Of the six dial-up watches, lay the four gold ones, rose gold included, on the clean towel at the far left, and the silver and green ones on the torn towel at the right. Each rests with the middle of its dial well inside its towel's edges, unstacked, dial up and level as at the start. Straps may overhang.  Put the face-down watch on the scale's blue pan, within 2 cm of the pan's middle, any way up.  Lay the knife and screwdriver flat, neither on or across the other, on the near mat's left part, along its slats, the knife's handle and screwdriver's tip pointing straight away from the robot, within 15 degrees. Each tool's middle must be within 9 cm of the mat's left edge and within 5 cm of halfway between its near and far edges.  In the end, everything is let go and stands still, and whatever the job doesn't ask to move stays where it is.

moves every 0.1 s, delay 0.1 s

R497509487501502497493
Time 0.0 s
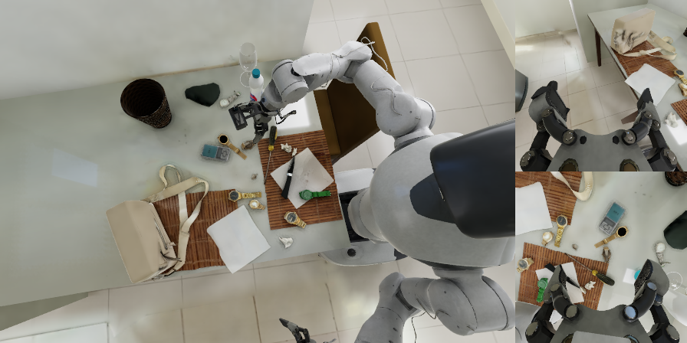C577 R487700335447582479462499592122e580679388 L507696168405528514515501599121e621724193

R494517474502504494493
R491527452502504490483
R487531442503505488486e446486470
R485534439505505484477e439470464
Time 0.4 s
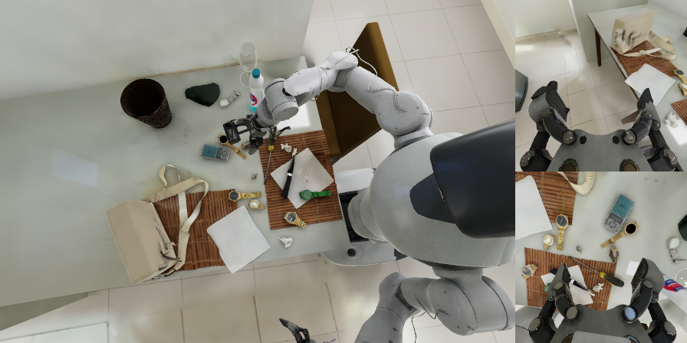C577 R485709323455588485469500595108e568682380 L507696168405528514515501599121e621724193

R481533443507505482484
R479531442507506481476
R480531440506508480484
R483532443504511482479
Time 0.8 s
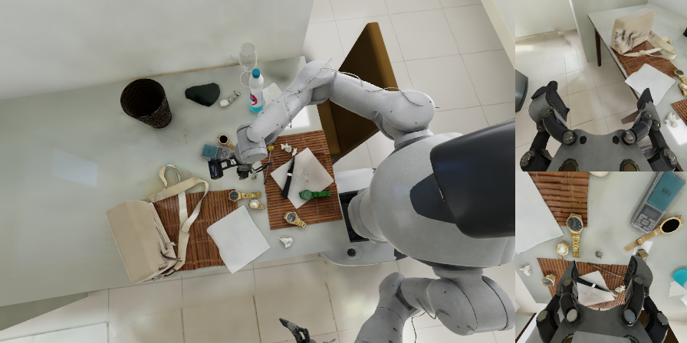C577 R479725301481598495479501598080e546672361 L507696168405528514515501599121e621724193

R485533446503512485486
R492536463502508490489
R497537477501504494500
R500524491501502497500e498502481
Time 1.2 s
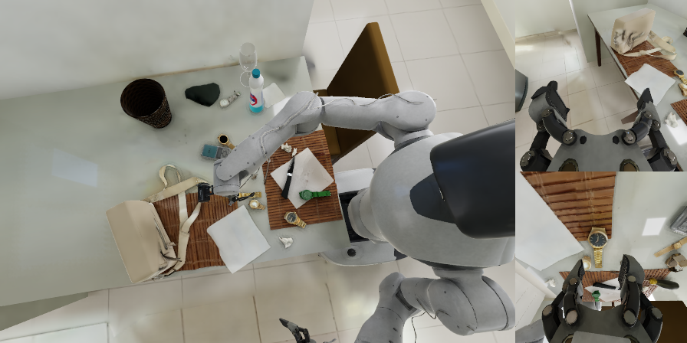C577 R473738284498600500492500600062e535670334 L507696168405528514515501599121e621724193

R502509496e499496494
R498498501
R498499501
hold
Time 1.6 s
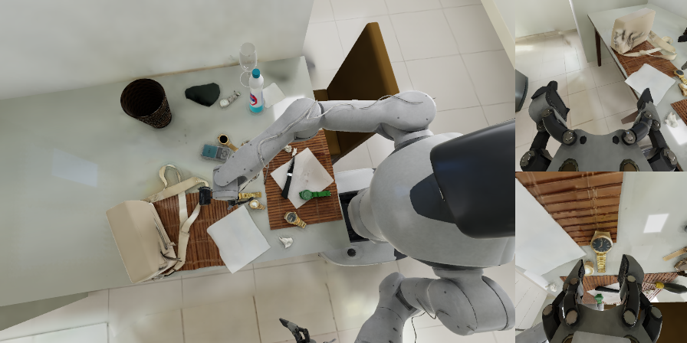C577 R474742282501600500493500600061e535670330 L507696168405528514515501599121e621724193

hold
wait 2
R499510499
R498521498
R500526497500501499500
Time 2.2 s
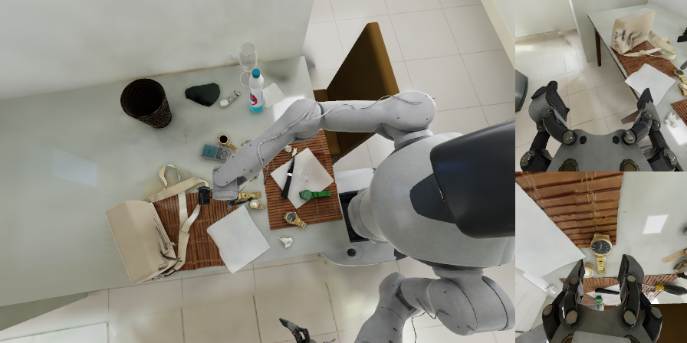C577 R473745282499600501493499600061e535671329 L507696168405528514515501599121e621724193

R501524497
R501519497
R502516498e500501495
R502509499499501500467e499497498
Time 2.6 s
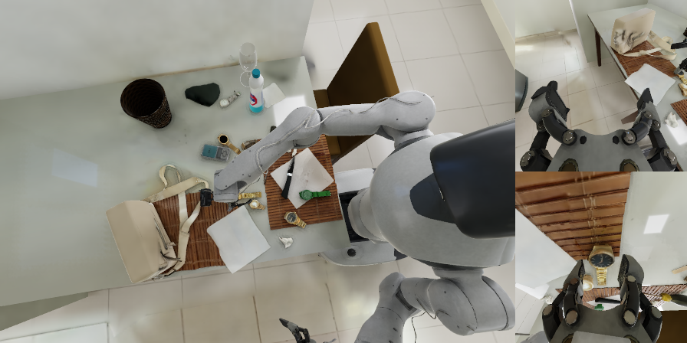C577 R473753281500600500494500600061e536675325 L507696168405528514515501599121e621724193

R499503503501500501467
R499500502500500500478
R500500501500500500482
R500489500500500500482
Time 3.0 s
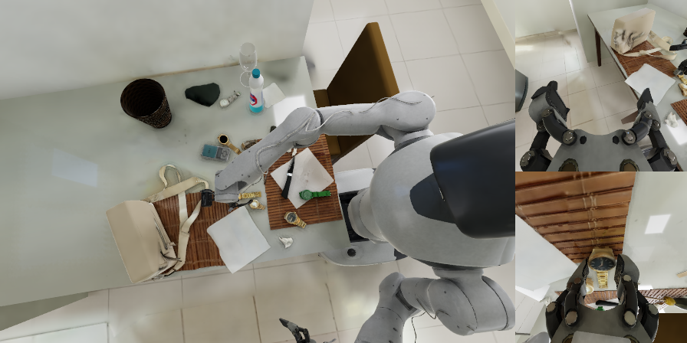C577 R473755281500600500494500600047e535674326 L507696168405528514515501599121e621724193

R500478500500500500482
R498459501
R499446501e495464511
R497444501e496461508
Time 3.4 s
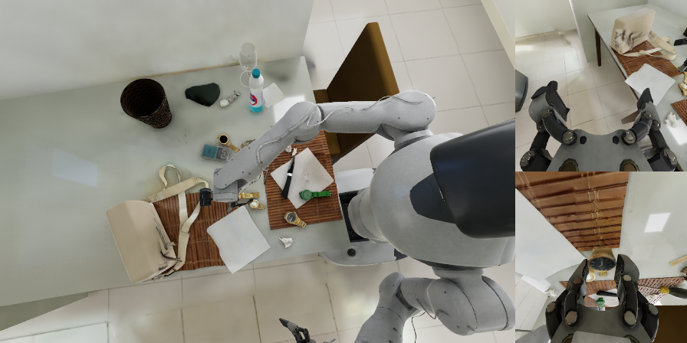C577 R474744281501600500494500600047e535669328 L507696168405528514515501599121e621724193

R496449504
R497471503
R498490501
hold
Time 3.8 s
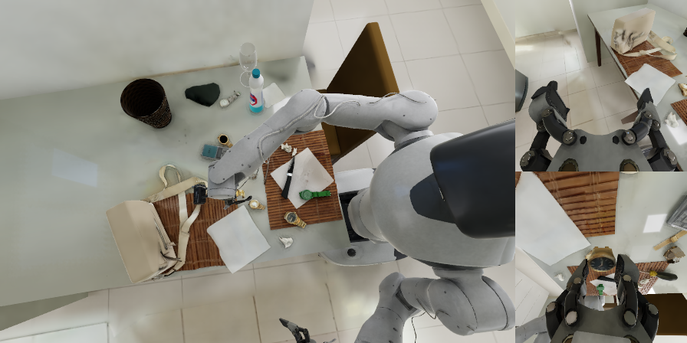C577 R472728281499600500494500600047e534658330 L507696168405528514515501599121e621724193

hold
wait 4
R503489488500501499490
R505479475500502500490
R518476457
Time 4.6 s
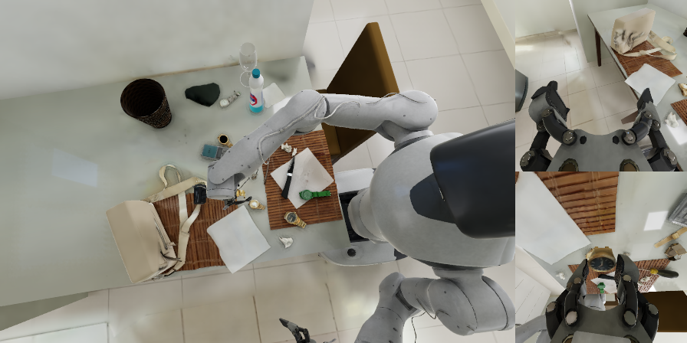C577 R473726279501600500496500600047e534657329 L507696168405528514515501599121e621724193

R532480449500498501490
R547498453500495500490e501487494
R554514461500494500490e501489500
R541531479501496500490
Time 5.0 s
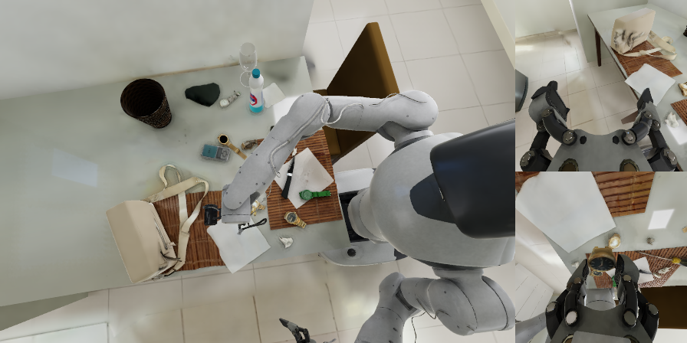C577 R488723261501600499495501600047e534652324 L507696168405528514515501599121e621724193

R524538488501499501490
R498538496e501501483
R482535498
R473533498
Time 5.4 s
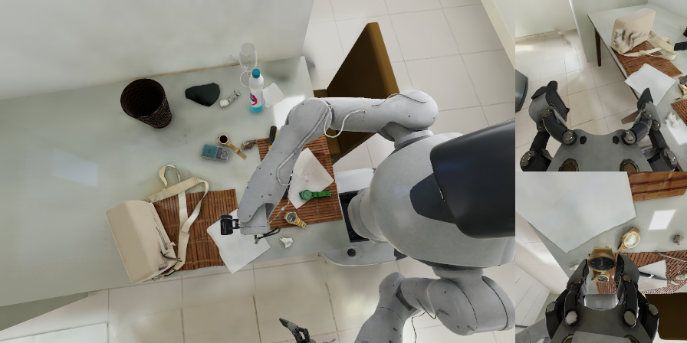C577 R494737256500600500492500600047e534652320 L507696168405528514515501599121e621724193

R475534498
R478530497
R481527498
R488521497
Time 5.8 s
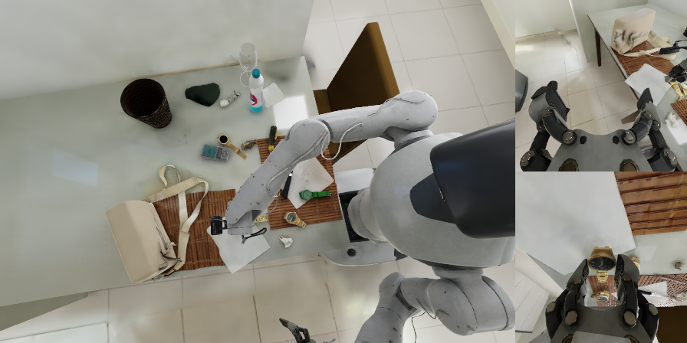C577 R484749255500600500493500600047e535661310 L507696168405528514515501599121e621724193

R494517498
R499509498
R501503499
hold
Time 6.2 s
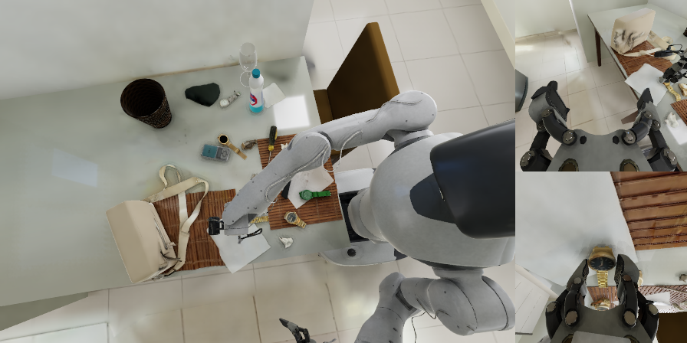C577 R481754255500600500493500600047e537666305 L507696168405528514515501599121e621724193

hold
hold
hold
R500499499500500500514
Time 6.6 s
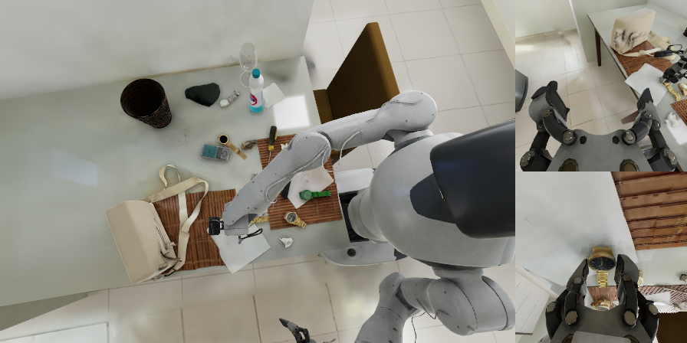C577 R481754255500600500493500600047e537666305 L507696168405528514515501599121e621724193

R500499499500500500511
R500489499500500500509
R500478500
R499462500
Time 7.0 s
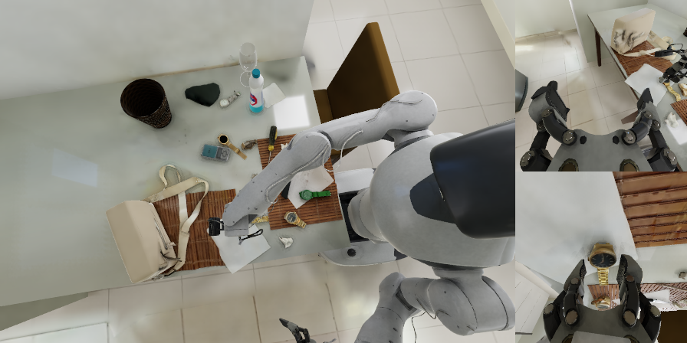C577 R482752255500600501493499600057e537664305 L507696168405528514515501599121e621724193

R499452500
R517466500499500508500
R536485500498500515500
R534507523498505514500e498468553
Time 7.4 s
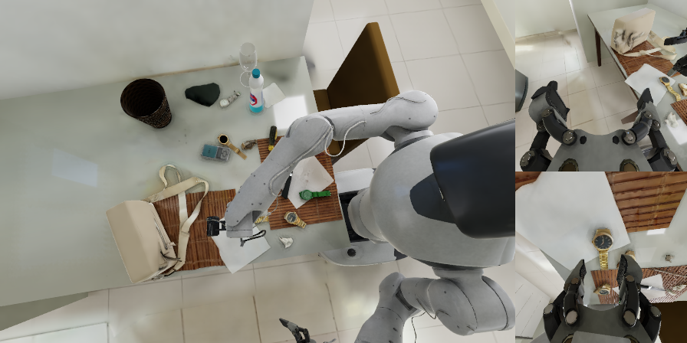C577 R485739254493600500495499600057e535653313 L507696168405528514515501599121e621724193

R516519549500512513500e502470544
R502510560503516516500e506465535
R505495554504516518500e509466530
R507499532503510515500e505480515
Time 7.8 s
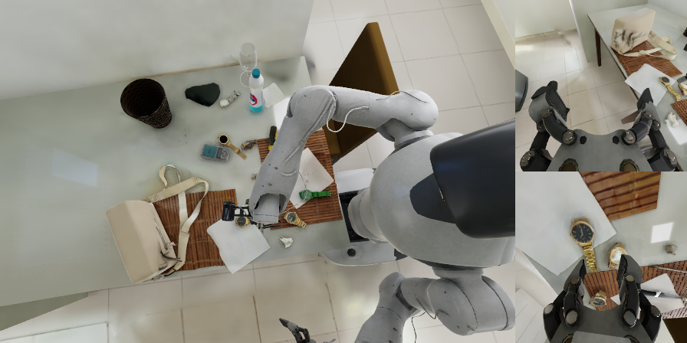C577 R491742266474597501508501600057e535644328 L507696168405528514515501599121e621724193

R508512517502505510500e501495502
R507514507501501503500
R503506502
hold
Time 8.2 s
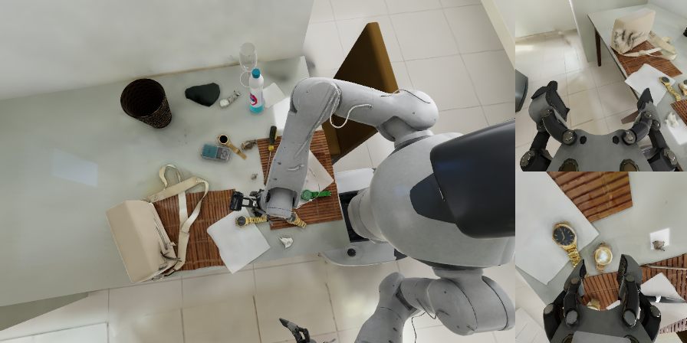C577 R493744272463593505515500599057e536640330 L507696168405528514515501599121e621724193

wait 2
R500510500500502500500
R500519500500504500500
R502523500501504500500e498505483
R502520500e500499481
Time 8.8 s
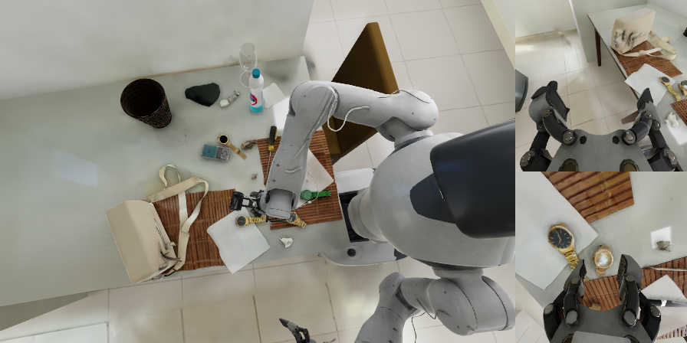C577 R493749272463593506519501598057e535642329 L507696168405528514515501599121e621724193

R499514501
R498511501
R500508501500501500466e502494487
R500505500500501500466e503489484
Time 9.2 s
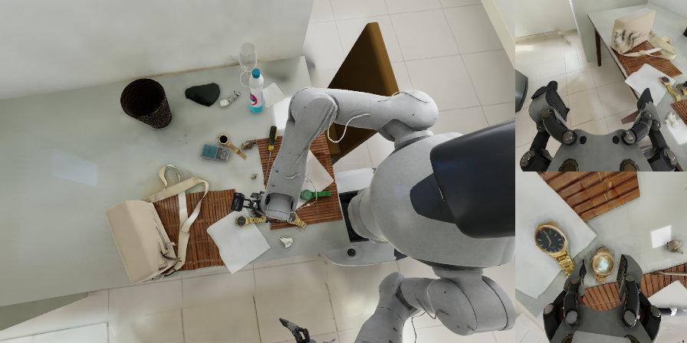C577 R493755272464593507520500598052e535643324 L507696168405528514515501599121e621724193

R498499501501499500477
R498498500500499500481
R498491500500500500481
R499485500500500500481e506480492
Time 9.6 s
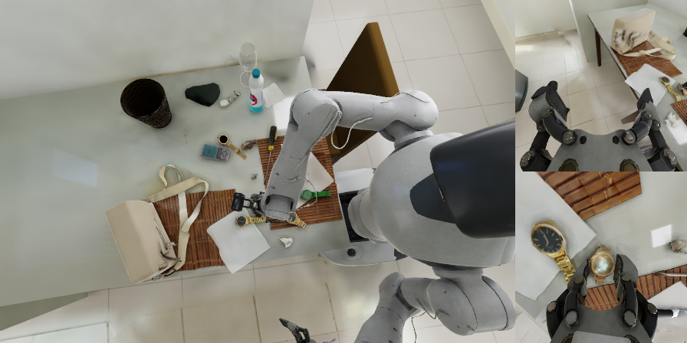C577 R493755272464593508520500598043e536639320 L507696168405528514515501599121e621724193

R499476499e509472492
R498469501
R498468500
R499469499
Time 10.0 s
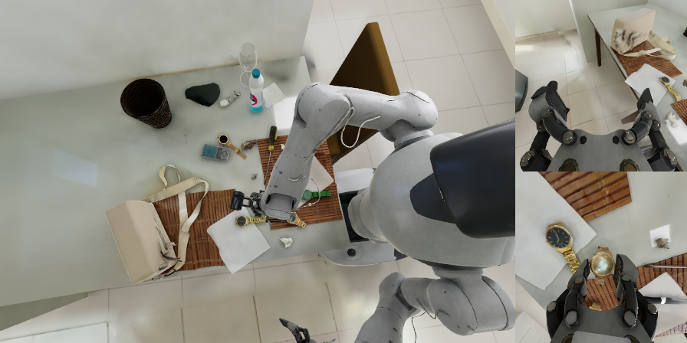C577 R493746273464593508520499598043e539631319 L507696168405528514515501599121e621724193

R499481499e509482496
R499492499e506489494
hold
hold
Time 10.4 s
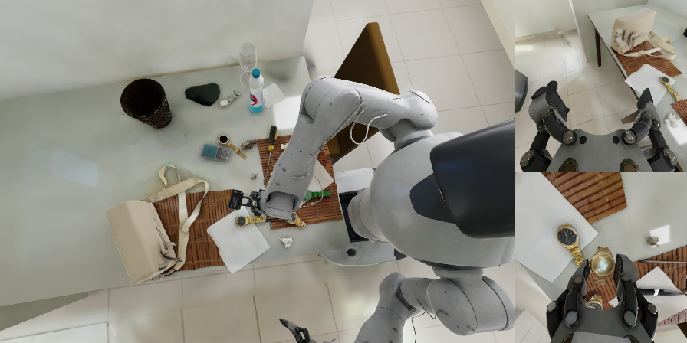C577 R493739272464593507520500598043e541626318 L507696168405528514515501599121e621724193

hold
R489499489500497500490
R478499479500494500490
R463498465500491501490
R456499456500488501490e499522460
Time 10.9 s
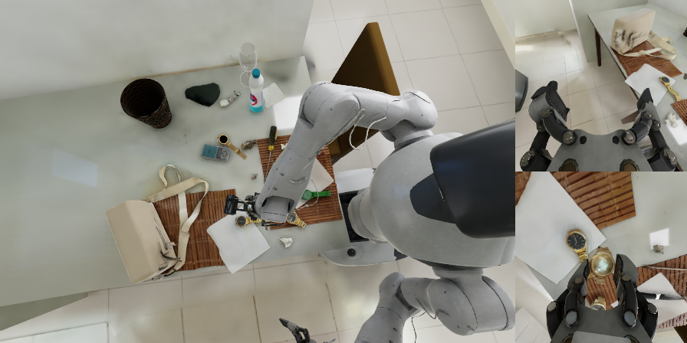C577 R487739267464593505513500599043e541628314 L507696168405528514515501599121e621724193

R451499452500487501490e500531456
R451500453500487501490
R464514465500491501490
R477528477500494501490
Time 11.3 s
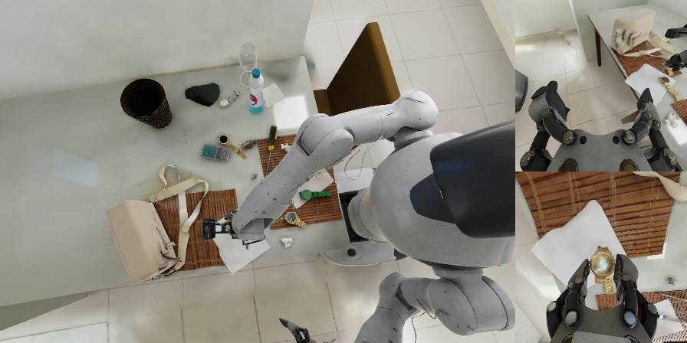C577 R468739249463593498496500600043e540641300 L507696168405528514515501599121e621724193

R493535489
R499531496e498533499
R501523499e498524503
R502519499
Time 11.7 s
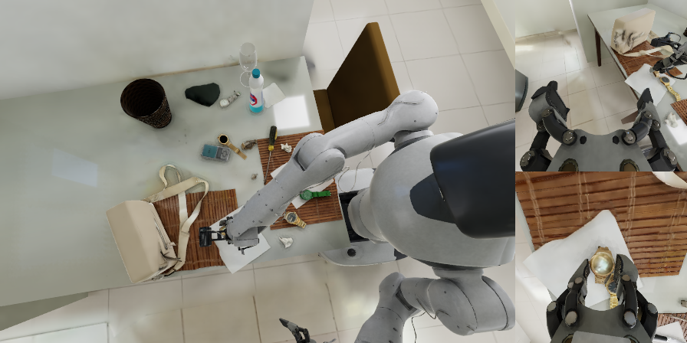C577 R465750245462593497491499600043e540655294 L507696168405528514515501599121e621724193

R500510500
R499503500
hold
hold
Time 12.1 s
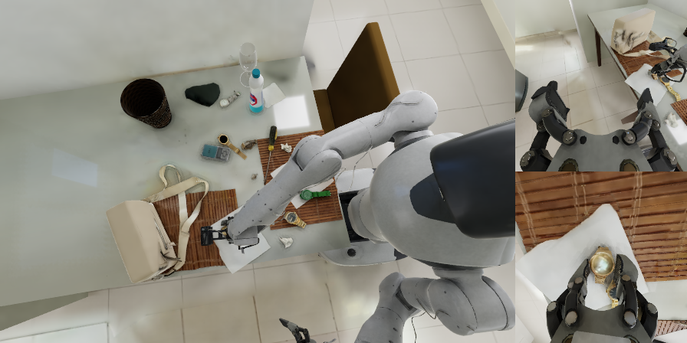C577 R465754245463593497492500600043e540659295 L507696168405528514515501599121e621724193

R499499499500500501514
R500499499500500501511
R501488499500500500509
R500476499
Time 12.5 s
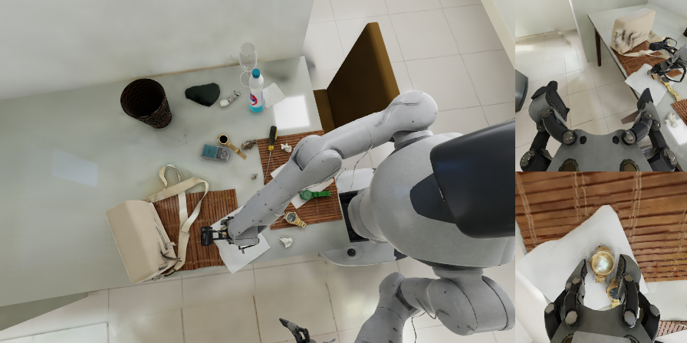C577 R465753245463593497492500600053e540657295 L507696168405528514515501599121e621724193

R500459501
R504450502500501500500
R527460506500506501500e495459530
R549476510500510501500e494465540
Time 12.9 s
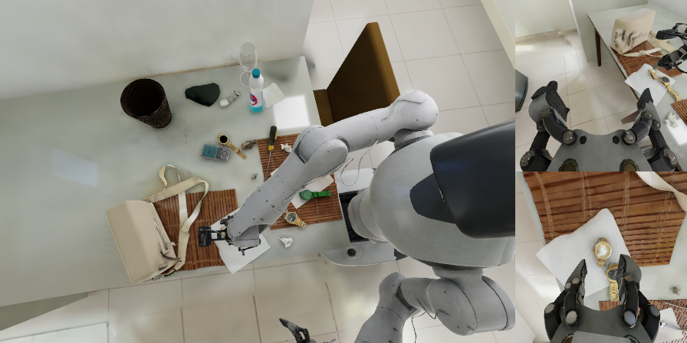C577 R467739246462593499495499600053e540646299 L507696168405528514515501599121e621724193

R568491509498510498500
R566495511499510499500
R566498512499510498506
R565498513500510499506e507476507
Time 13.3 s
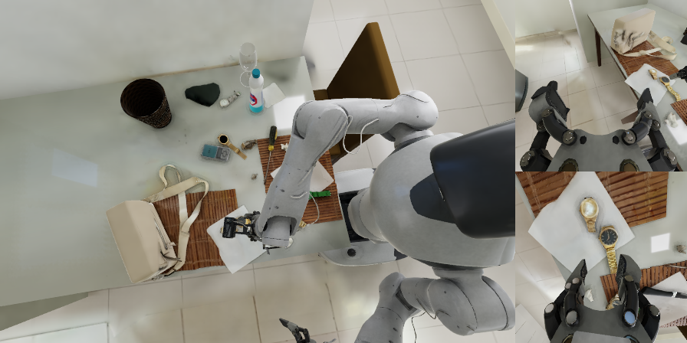C577 R491735251463593504512500599054e538636312 L507696168405528514515501599121e621724193

R564497514501510500506e513469496
R562497515502509501500
R558502514502508501500
R555508514501508501500
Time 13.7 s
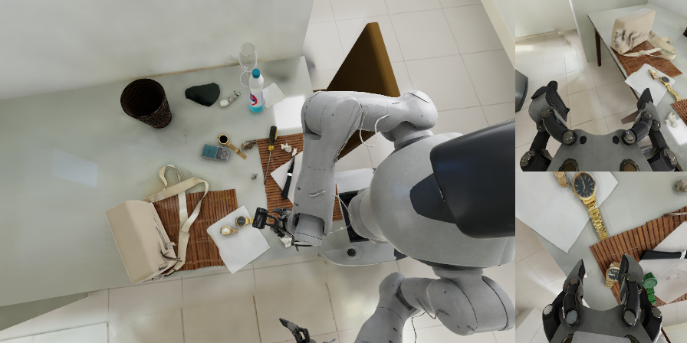C577 R517735255465593509528501596060e542627311 L507696168405528514515501599121e621724193

R539518510501505501500e506498482
R524525507502502500500e499511484
R511517505
R506507503
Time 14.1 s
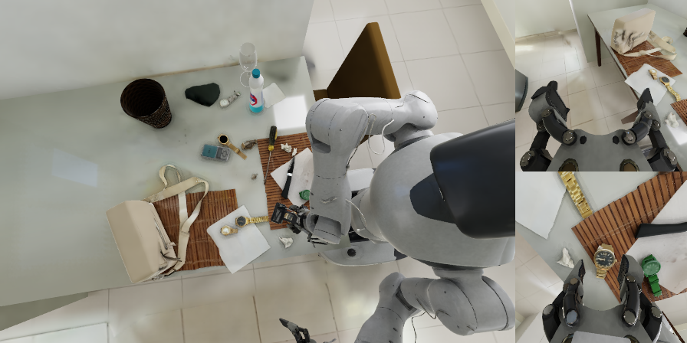C577 R531741258465593512535501594060e544626306 L507696168405528514515501599121e621724193

hold
hold
R500510501500501500500
R501519501500502500500
R501521502
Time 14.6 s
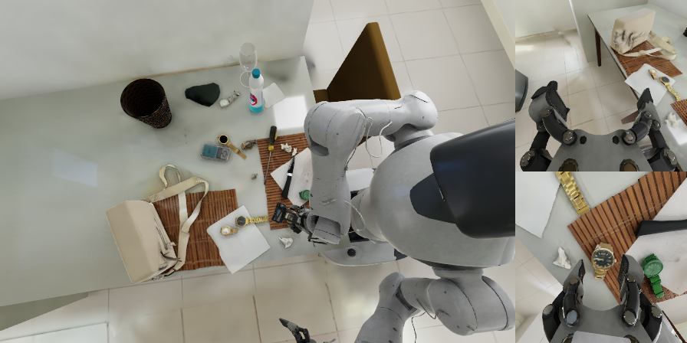C577 R531744259465593513536501593060e543629305 L507696168405528514515501599121e621724193

R501519501501501500500e492521499
R501515501e492520502
R503514500
R501508500500501499471
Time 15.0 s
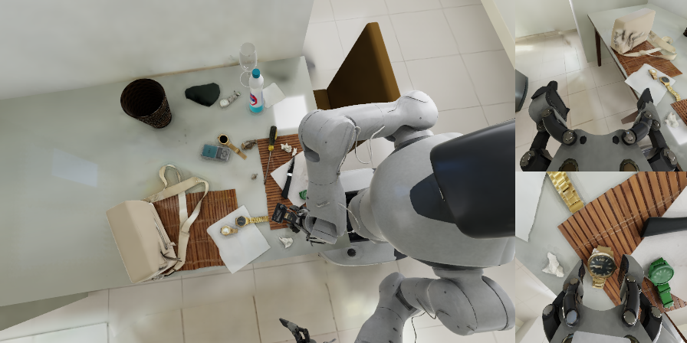C577 R531751259465593514537500593060e540635303 L507696168405528514515501599121e621724193

R500504501500500500471
R500501501500500500480
R501501501500500500480e496507506
R501494501501500500480e497503508
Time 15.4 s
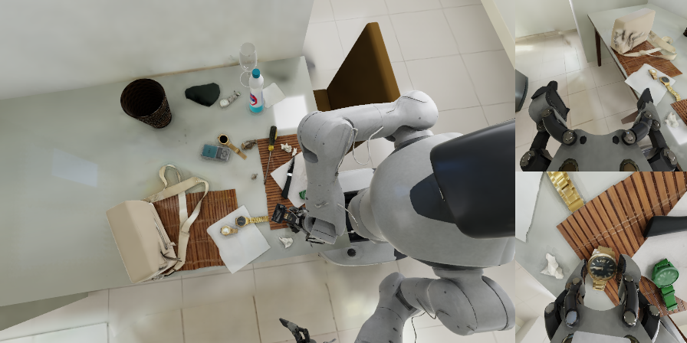C577 R531752259465593514538501593052e540637304 L507696168405528514515501599121e621724193

R501487501
R500476499
R498469499
R497467499
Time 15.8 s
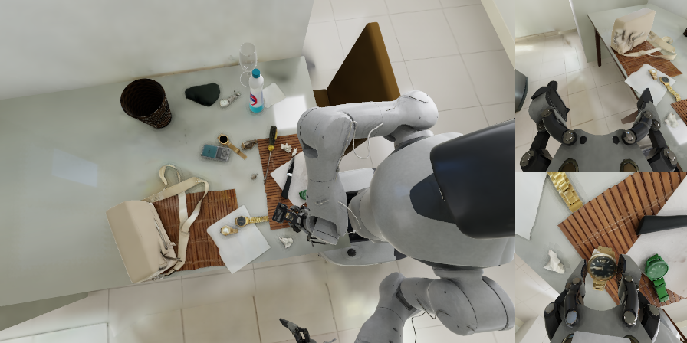C577 R532747259466593515538499593052e540634306 L507696168405528514515501599121e621724193

R497468499
R497480499
R497491498
R499497499
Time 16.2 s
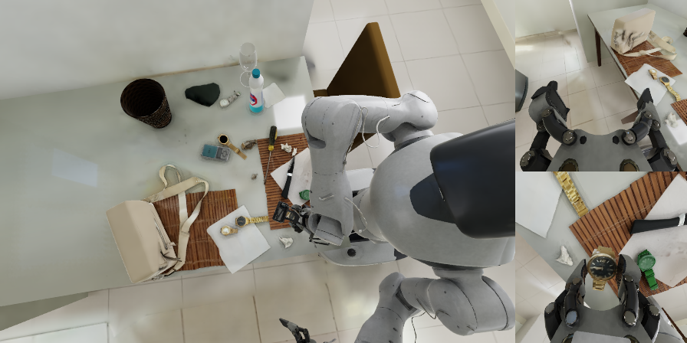C577 R532738259466593515538499593052e542628309 L507696168405528514515501599121e621724193

R499498499
R499498500
R499498500
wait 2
R488500492499496500490
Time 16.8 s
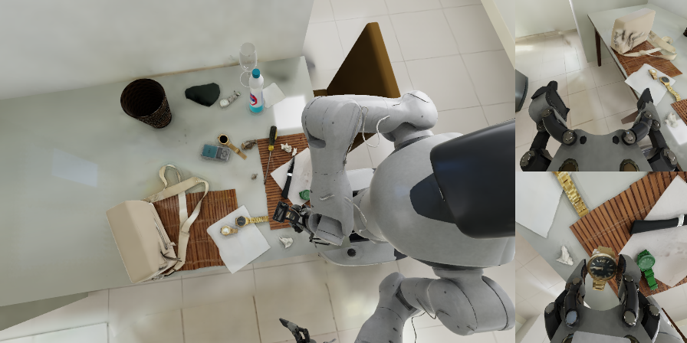C577 R532737259465593515538500593052e542628309 L507696168405528514515501599121e621724193

R478500485500492500490
R462500475500487500490
R452500467499483499490
R446501464499482499490e494521495
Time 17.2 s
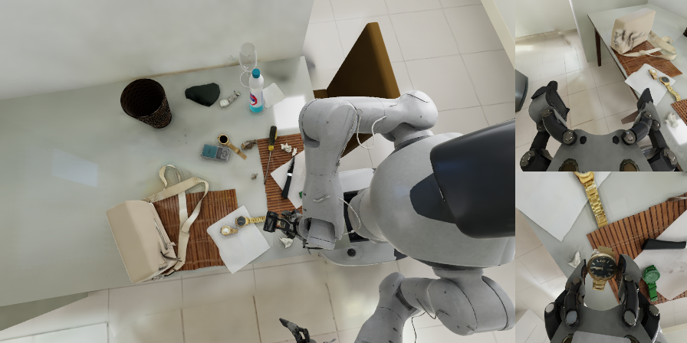C577 R520737251463592509521499598052e540632309 L507696168405528514515501599121e621724193

R446502464499482499490e501511482
R445501464500481500490
R442500463501480501490
R441502462501480500490e512515458
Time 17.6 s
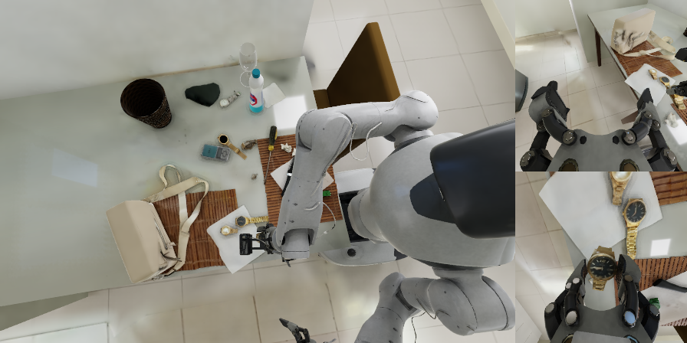C577 R499737236463593497494501600052e540638304 L507696168405528514515501599121e621724193

R440502463502479501490e513527455
R457514475502486502490
R477529485500493501490
R495535493
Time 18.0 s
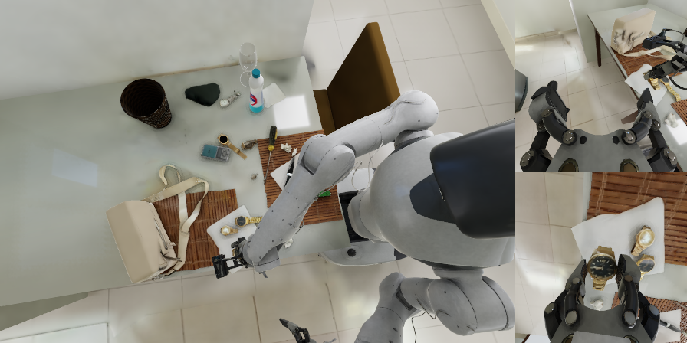C577 R479740224464593488470500595052e543648291 L507696168405528514515501599121e621724193

R500532499
R501524500e500525500
R501518499e500522501
R503511498
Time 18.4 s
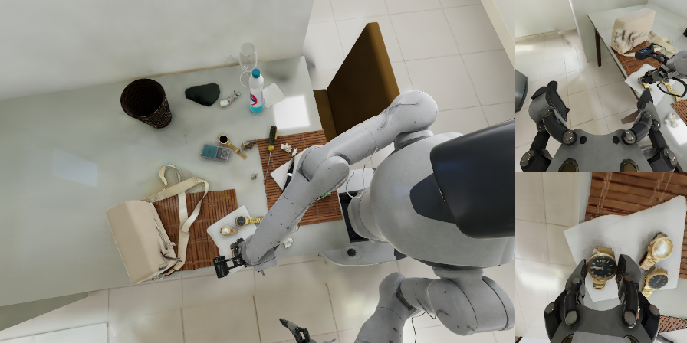C577 R477750223464592488467499595052e544658288 L507696168405528514515501599121e621724193

R502505500
hold
hold
hold
R501501500501500500514
